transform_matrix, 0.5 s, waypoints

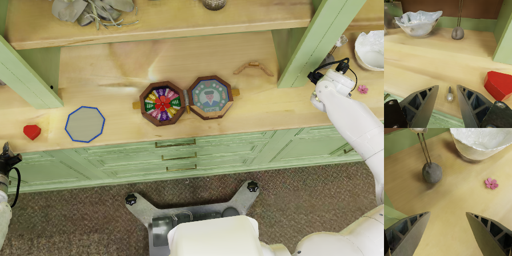R 545 -496 277, 45 -44 -78, -67 -74 2, 56. L 451 648 236, 85 24 -47, 28 -96 0, 26. Camera 89 35 1233, 34 -4 -94, -11 -99 0
right matrix: 0.582 -0.674 0.454 0.545 -0.515 -0.738 -0.436 -0.496 0.629 0.021 -0.777 0.277; gripper: 0.056
left matrix: 0.452 0.277 0.848 0.451 0.132 -0.961 0.243 0.648 0.882 0.002 -0.471 0.236; gripper: 0.026

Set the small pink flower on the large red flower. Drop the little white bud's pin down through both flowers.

right matrix: 0.411 -0.847 0.338 0.545 -0.647 -0.532 -0.547 -0.626 0.642 0.006 -0.766 0.262; gripper: 0.055
left matrix: 0.451 0.276 0.849 0.451 0.132 -0.961 0.243 0.648 0.883 0.002 -0.470 0.236; gripper: 0.027
